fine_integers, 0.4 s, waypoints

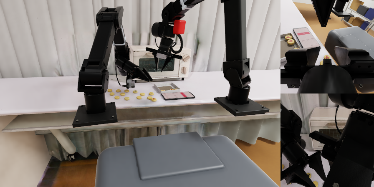R 268 -30 146, -9 25 -96, -39 -90 -20, 22. L 270 19 97, -61 -71 -36, -80 54 27, 39. Camera -470 174 352, 91 -14 -40, -15 -99 0
26844,-3007,14559,-28504,5570,1976,2217,27046,1873,9697,10713,-16428,3764,3878

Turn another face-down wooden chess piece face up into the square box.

24972,-3029,9409,-29198,-2791,-2379,3768,26652,8999,6396,15530,-21927,83,4016
